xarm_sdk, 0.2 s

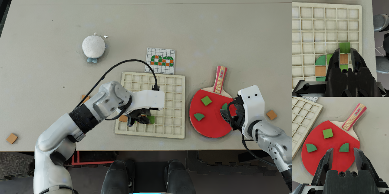R 296 -260 53, 69 21 -69, 29 -96 0, 45. L 279 -8 33, -14 -53 -83, -99 7 12, 23. Camera 89 3 678, 38 -1 -93, -2 -100 0
right.set_servo_cartesian([296.3, -260.0, 52.6, 180.0, -46.1, 17.1])
right.set_gripper_position(460)
left.set_servo_cartesian([278.9, -8.2, 32.7, 171.8, -32.5, -89.8])
left.set_gripper_position(238)

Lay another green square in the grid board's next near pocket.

right.set_servo_cartesian([296.3, -260.2, 52.6, 179.9, -46.1, 17.2])
right.set_gripper_position(464)
left.set_servo_cartesian([281.3, -6.1, 29.2, 171.7, -32.5, -89.8])
left.set_gripper_position(115)
